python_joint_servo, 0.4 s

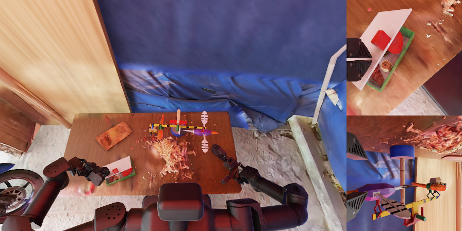R joints -14 -77 69 -99 38 -4 -50, 402 -245 117, 76 65 1, 0 -2 100, 61. L joints -62 112 -80 -116 -5 -35 -55, 242 424 141, 10 -24 -97, -76 60 -23, 4. Camera 64 8 1268, 45 1 -90, -1 -100 -1
right.servo_j([-0.245, -1.348, 1.199, -1.736, 0.660, -0.072, -0.867])
right.gripper.move(0.061)
left.servo_j([-1.078, 1.963, -1.390, -2.018, -0.090, -0.609, -0.967])
left.gripper.move(0.004)

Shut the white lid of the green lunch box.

right.gripper.move(0.062)
left.servo_j([-1.054, 1.978, -1.490, -2.074, -0.199, -0.552, -0.848])
